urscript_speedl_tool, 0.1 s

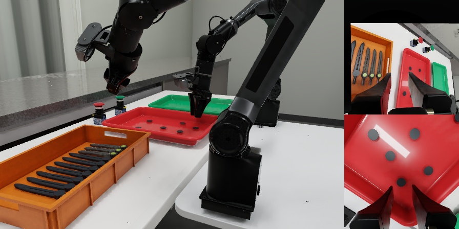R 78 232 870, -15 99 -4, -26 0 97, 30. L -133 102 648, -36 70 61, 22 -58 79, 31. Camera 293, 0 27 96, 100 0 0

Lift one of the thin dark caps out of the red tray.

speedl(in_tool([0.004, 0.003, -0.002, 0.00, 0.00, 0.00]), a=5) # right
rq_move(177) # right
speedl(in_tool([0.000, 0.000, 0.000, 0.00, 0.00, 0.00]), a=5) # left
rq_move(172) # left
